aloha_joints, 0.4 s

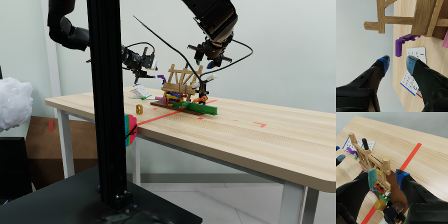R joints 37 29 -44 67 61 18 -31, 424 -55 178, 55 64 -53, 58 -75 -31, 30. L joints -14 -41 45 83 35 0 19, 389 173 136, 90 -14 -42, -43 -1 -90, 30. Camera -400 -547 230, 75 61 -25, 63 -77 0
[-0.249, -0.724, 0.789, 1.454, 0.611, 0.002, 0.328, 0.32, 0.650, 0.504, -0.770, 1.170, 1.056, 0.315, -0.540, 0.32]

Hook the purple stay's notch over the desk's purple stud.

[-0.243, -0.719, 0.785, 1.448, 0.603, 0.000, 0.328, 0.31, 0.650, 0.504, -0.770, 1.170, 1.056, 0.315, -0.540, 0.32]
